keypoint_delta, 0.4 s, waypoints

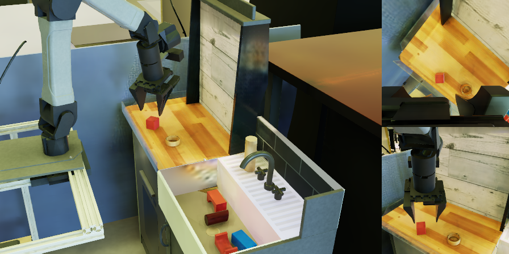R -115 590 1187, 11 97 24, 87 2 -48, 61. Camera 761, 0 48 88, 100 0 0

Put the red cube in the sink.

R497504529490501494503500501
